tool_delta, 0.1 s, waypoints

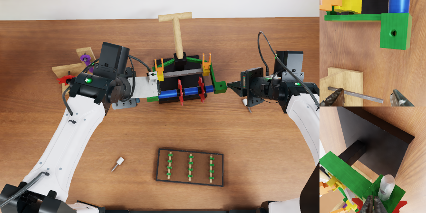R 207 734 366, -57 68 45, 12 61 -78, 0. L -90 687 333, 22 88 43, 13 41 -90, 37. Camera 881, -2 93 37, 100 2 0

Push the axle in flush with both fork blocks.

R529507500497511503500 L494497487502504501501
